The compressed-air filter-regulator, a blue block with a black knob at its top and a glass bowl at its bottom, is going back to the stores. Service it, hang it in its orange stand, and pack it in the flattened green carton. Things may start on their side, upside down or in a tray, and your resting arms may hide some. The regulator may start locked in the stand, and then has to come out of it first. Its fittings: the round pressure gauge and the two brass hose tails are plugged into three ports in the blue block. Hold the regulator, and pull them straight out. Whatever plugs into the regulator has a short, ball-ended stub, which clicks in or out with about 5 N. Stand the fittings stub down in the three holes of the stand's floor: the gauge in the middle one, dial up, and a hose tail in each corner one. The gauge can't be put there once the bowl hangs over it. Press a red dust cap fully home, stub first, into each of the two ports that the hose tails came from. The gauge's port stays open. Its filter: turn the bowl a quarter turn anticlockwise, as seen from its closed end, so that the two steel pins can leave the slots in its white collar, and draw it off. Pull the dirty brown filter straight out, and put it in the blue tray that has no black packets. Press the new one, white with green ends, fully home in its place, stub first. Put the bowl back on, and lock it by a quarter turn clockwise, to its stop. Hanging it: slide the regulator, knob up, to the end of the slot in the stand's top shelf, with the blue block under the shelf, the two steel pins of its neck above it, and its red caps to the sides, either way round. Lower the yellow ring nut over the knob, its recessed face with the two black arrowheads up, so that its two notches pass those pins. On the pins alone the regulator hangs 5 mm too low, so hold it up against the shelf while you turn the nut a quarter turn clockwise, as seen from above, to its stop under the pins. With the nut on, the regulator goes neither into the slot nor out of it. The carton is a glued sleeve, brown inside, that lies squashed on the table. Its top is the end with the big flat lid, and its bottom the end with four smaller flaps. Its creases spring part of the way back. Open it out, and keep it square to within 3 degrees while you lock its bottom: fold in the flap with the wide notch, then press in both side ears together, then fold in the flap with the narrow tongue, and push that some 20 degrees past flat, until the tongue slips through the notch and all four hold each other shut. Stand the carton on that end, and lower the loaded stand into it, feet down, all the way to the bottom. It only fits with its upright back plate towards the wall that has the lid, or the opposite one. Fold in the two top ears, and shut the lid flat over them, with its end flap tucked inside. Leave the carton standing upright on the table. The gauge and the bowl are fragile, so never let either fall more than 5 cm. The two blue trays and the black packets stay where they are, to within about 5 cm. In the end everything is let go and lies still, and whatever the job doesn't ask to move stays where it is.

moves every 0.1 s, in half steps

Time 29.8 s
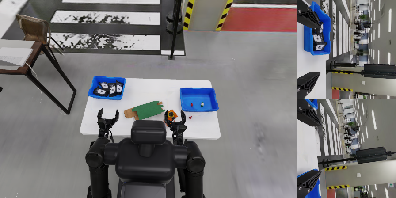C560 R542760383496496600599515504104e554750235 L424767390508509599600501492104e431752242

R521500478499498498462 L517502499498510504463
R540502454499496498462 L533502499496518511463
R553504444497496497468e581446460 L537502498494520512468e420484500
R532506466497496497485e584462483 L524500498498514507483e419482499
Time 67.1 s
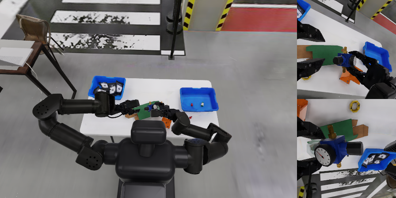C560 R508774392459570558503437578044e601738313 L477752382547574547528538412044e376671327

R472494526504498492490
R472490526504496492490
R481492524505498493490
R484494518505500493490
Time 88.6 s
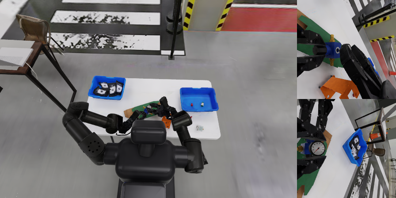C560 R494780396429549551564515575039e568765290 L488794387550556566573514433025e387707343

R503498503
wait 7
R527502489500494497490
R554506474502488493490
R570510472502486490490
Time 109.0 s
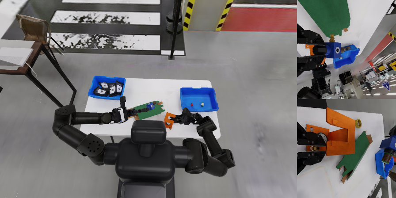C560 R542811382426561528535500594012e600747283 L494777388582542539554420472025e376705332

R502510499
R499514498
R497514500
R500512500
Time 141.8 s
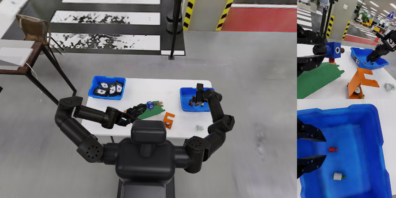C560 R593813416503597525598502481036e598725329 L490772392564541565504582443025e383692341

R505512506
R505512506499504498500
R505506503
hold
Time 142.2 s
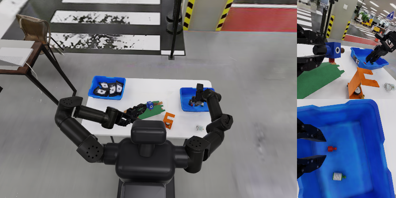C560 R594815417504597524598501479036e596725331 L490772392564541565504582443025e383692341

hold
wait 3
R502526506500496500500
R506554511500494497500
R504556507
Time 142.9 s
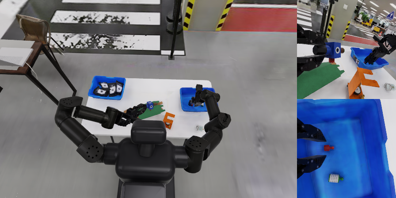C560 R595821419505597524598500482036e594726333 L490772392564541565504582443025e383692341

R501546507
R502522506498500501464
R500506500498500501464
R502498499500500500475
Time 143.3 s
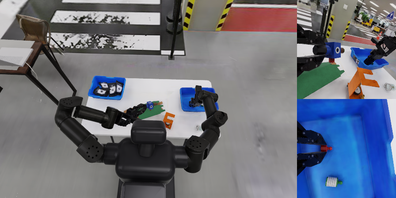C560 R595825420505597524598500482017e590726336 L490772392564541565504582443025e383692341

R499500498500500500484
R499500498500500500484
R499500498501500502484
R499478498
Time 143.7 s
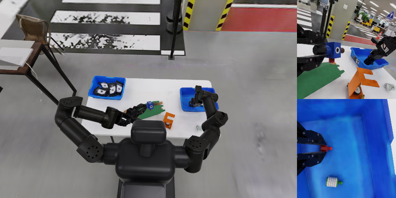C560 R595825419505597524598500482017e591726335 L490772392564541565504582443025e383692341

R500456500
R499442506
R499440506
R499464506
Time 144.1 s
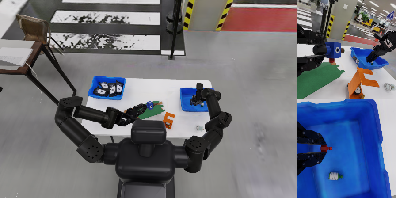C560 R595815420504597524598500482017e595724334 L490772392564541565504582443025e383692341

R498488504
hold
hold
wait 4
L499496498487498493490
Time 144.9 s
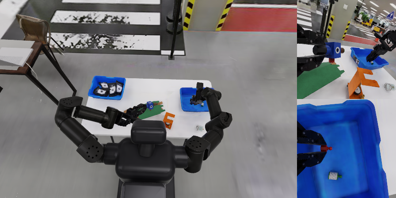C560 R595814420504597524598500482017e595724334 L490773391565543563505581441025e382692341

L499494498470496486490
L498482507468492483490
L500478510470492483490
L502480509469492481490
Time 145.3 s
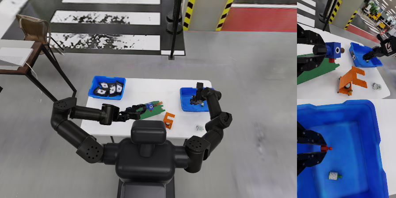C560 R595814420504597524598500482017e595724334 L490772390567550554516562423025e378691336

L499480508468492483490
L499480508469492484490
L500478510470492483490
L501480507468492483490
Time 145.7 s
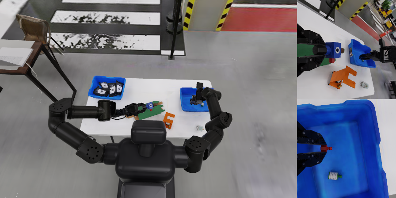C560 R595814420504597524598500482017e595724334 L489770390570555544526538411025e376691333

L501480507468492483490
L502478509469494481490
L499480508469492481490
L499482508468492483490
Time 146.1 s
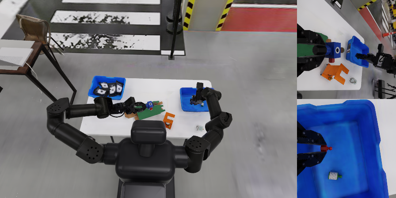C560 R595814420504597524598500482017e595724334 L489768389575556534534510406025e375691332

L499482506468494483490
L499482508469492484490
L499482506468492483490
R477484493508496501490 L501484504473494486490
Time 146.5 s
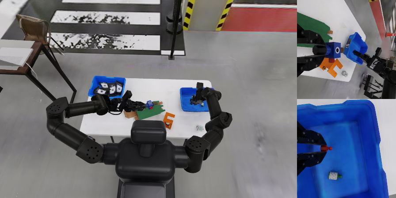C560 R594813420504597526598500482017e596724332 L489766389580555524538483409025e375691332

R450468486518494503490 L501486507477494488490
R437466479522490505490 L501486504478496489490
R459484484514492504490 L501490504489498493490
R459484484514494504490 L504490505488498492490
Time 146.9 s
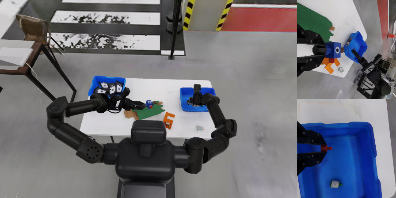C560 R585808417500593538599505487017e604728320 L489765389583552518539468413025e375691332

R449470485521494504490 L504488502481496490490
R437466477522490505490 L501488504478494489490
R460484483513492503490 L503490503488498492490
R462482485513494503490 L503490503489498493490
